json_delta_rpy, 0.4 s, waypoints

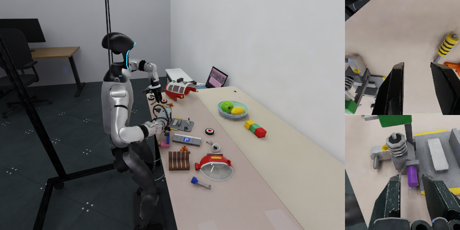R 216 -59 42, 41 80 -43, 84 -52 -17, 21. L 220 164 63, 17 -28 -94, 55 82 -15, 27. Camera 69 -845 587, 20 83 -53, 97 -23 0

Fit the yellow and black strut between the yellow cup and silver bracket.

{"right": {"position": {"x": 0.1, "y": 0.1, "z": 0.1}, "rotation": {"roll": 0.1, "pitch": -0.1, "yaw": 0.0}}, "left": {"position": {"x": 28.7, "y": 29.0, "z": -9.1}, "rotation": {"roll": 9.9, "pitch": -3.6, "yaw": -12.3}, "grip": 0.34}}
